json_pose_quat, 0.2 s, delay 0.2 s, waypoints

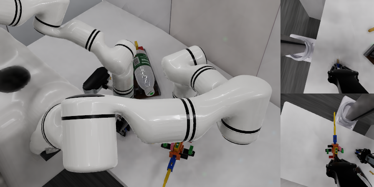R 341 -169 118, 16 7 -99, -41 91 0, 8. L 286 9 11, 0 0 -100, 97 24 0, 13. Camera -194 -531 1012, 47 46 -75, 70 -71 0
{"right": {"position": [0.341, -0.169, 0.118], "rotation": [0.084, -0.210, 0.974, 0.019], "gripper": 0.008}, "left": {"position": [0.286, 0.009, 0.011], "rotation": [0.001, -0.618, -0.786, -0.002], "gripper": 0.013}}

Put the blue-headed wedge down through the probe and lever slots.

{"right": {"position": [0.342, -0.169, 0.118], "rotation": [0.085, -0.210, 0.974, 0.018], "gripper": 0.000}, "left": {"position": [0.286, 0.009, 0.010], "rotation": [0.001, -0.616, -0.788, -0.002], "gripper": 0.000}}
